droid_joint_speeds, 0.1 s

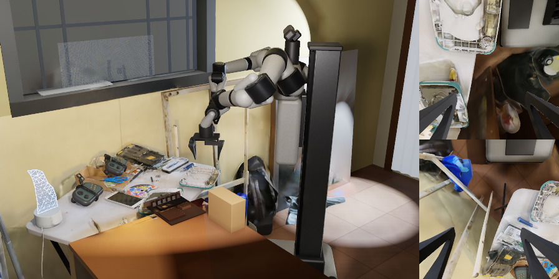R joints -18 82 -16 -142 -20 -48 -87, 305 -196 209, -1 -3 -100, 1 100 -3, 89. L joints -54 73 -75 -141 -6 57 -59, 302 177 165, -3 -1 -100, -100 1 3, 89. Camera 71 1853 856, 12 -93 -34, -99 -13 0

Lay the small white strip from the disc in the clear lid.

[0.07, -0.03, -0.06, -0.12, -0.05, 0.44, -0.06, 0.46, 0.02, -0.14, 0.05, 0.20, -0.08, -0.13, -0.11, 0.46]
